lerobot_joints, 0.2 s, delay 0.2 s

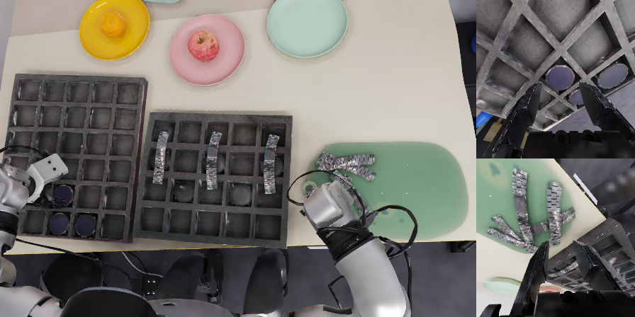R joints -87 -89 77 -15 -105 -74 -24, 228 -244 75, 6 2 -100, -65 76 -2, 37. L joints -75 83 -81 24 -24 37 -70, 256 351 54, -1 0 -100, -74 -68 1, 57. Camera 147 -203 867, 22 16 -96, 2 -99 -16
{"right_j1.pos": -86.7, "right_j2.pos": -88.7, "right_j3.pos": 77.0, "right_j4.pos": -14.5, "right_j5.pos": -104.5, "right_j6.pos": -73.7, "right_j7.pos": -23.6, "right_grip.pos": 45, "left_j1.pos": -75.2, "left_j2.pos": 82.8, "left_j3.pos": -80.5, "left_j4.pos": 23.9, "left_j5.pos": -23.8, "left_j6.pos": 37.5, "left_j7.pos": -69.5, "left_grip.pos": 70}

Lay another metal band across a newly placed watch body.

{"right_j1.pos": -83.6, "right_j2.pos": -89.3, "right_j3.pos": 79.6, "right_j4.pos": -13.4, "right_j5.pos": -108.2, "right_j6.pos": -69.1, "right_j7.pos": -24.6, "right_grip.pos": 45, "left_j1.pos": -75.2, "left_j2.pos": 82.8, "left_j3.pos": -80.5, "left_j4.pos": 23.9, "left_j5.pos": -23.8, "left_j6.pos": 37.5, "left_j7.pos": -69.5, "left_grip.pos": 71}
